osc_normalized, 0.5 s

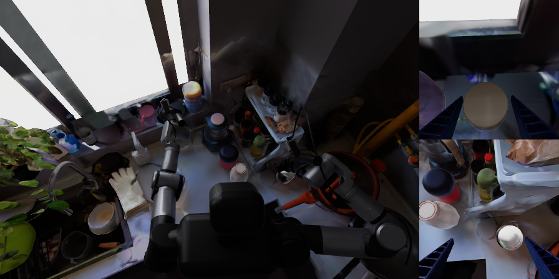R 349 -309 311, 57 17 -81, 30 -95 1, 103. L 738 266 208, 83 26 -50, 31 -95 0, 71. Camera -88 41 1352, 48 0 -88, -5 -100 -2

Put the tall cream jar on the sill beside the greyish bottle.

[0.000, 0.000, 0.000, 0.000, 0.000, 0.000, -1.00, -0.177, -0.059, 0.107, 0.006, 0.007, -0.006, -0.40]
